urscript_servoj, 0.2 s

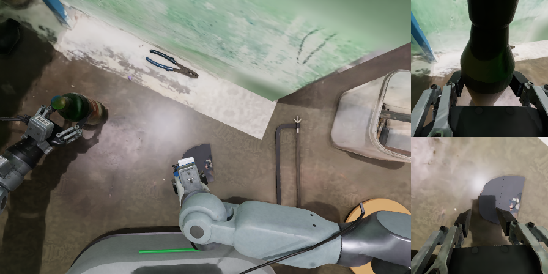R joints -40 57 -60 103 93 -18 65, 213 -42 63, 19 6 -98, 28 -96 0, 48. L joints 88 -55 -26 -89 -19 -5 28, 404 239 165, 73 -51 -46, -57 -82 0, 66. Camera 302 -2 880, 3 -12 -99, 0 -99 12
servoj([-0.6990, 0.9997, -1.0423, 1.8024, 1.6318, -0.3129, 1.1402]) # right
rq_move(134) # right
servoj([1.5299, -0.9630, -0.4560, -1.5513, -0.3319, -0.0888, 0.4874]) # left
rq_move(90) # left

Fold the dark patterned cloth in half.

servoj([-0.6970, 0.9988, -1.0404, 1.8046, 1.6333, -0.3138, 1.1404]) # right
rq_move(128) # right
rq_move(193) # left
